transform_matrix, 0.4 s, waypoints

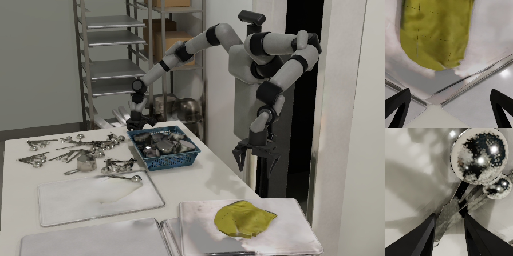R 405 -418 13, 7 -2 -100, 62 79 3, 31. L 249 554 228, 6 6 -100, -62 79 0, 89. Camera 873 1698 840, -32 -88 -34, -94 34 0
right matrix: -0.785 0.616 0.068 0.405 0.616 0.787 -0.016 -0.418 -0.064 0.029 -0.998 0.013; gripper: 0.031
left matrix: -0.784 -0.617 0.064 0.249 -0.614 0.787 0.056 0.554 -0.085 0.004 -0.996 0.228; gripper: 0.089

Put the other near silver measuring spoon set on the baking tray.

right matrix: -0.786 0.615 0.061 0.401 0.614 0.788 -0.033 -0.423 -0.068 0.011 -0.998 0.011; gripper: 0.000
left matrix: -0.785 -0.617 0.064 0.249 -0.614 0.787 0.055 0.554 -0.084 0.004 -0.996 0.228; gripper: 0.090
